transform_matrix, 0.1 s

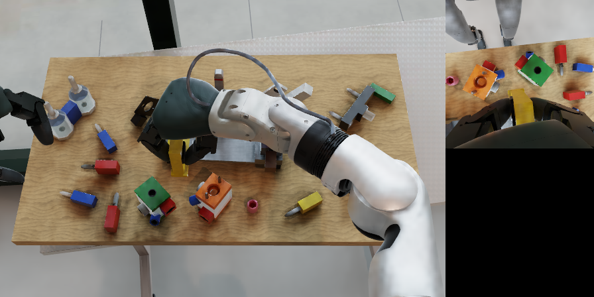R 310 87 184, -28 18 -94, 14 98 14, 15, tips -25 68 122, -23 90 120, -53 37 50. L 279 261 248, -34 -59 -73, 92 -37 -13, 51, tips 22 50 121, 24 109 118, 49 35 46. Camera 1 3 803, 46 3 -89, 1 -100 -3
right matrix: -0.950 0.145 -0.278 0.310 0.098 0.980 0.175 0.087 0.298 0.139 -0.944 0.184; gripper: 0.015; thumb: -0.025 0.068 0.122; index: -0.023 0.090 0.120; middle: -0.053 0.037 0.050
left matrix: 0.198 0.920 -0.339 0.279 0.719 -0.371 -0.588 0.261 -0.667 -0.127 -0.734 0.248; gripper: 0.051; thumb: 0.022 0.050 0.121; index: 0.024 0.109 0.118; middle: 0.049 0.035 0.046

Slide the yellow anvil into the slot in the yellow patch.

right matrix: -0.958 0.123 -0.257 0.309 0.086 0.984 0.153 0.087 0.272 0.125 -0.954 0.146; gripper: 0.000
left matrix: 0.198 0.920 -0.339 0.280 0.719 -0.372 -0.588 0.261 -0.667 -0.128 -0.734 0.248; gripper: 0.056; thumb: 0.022 0.051 0.121
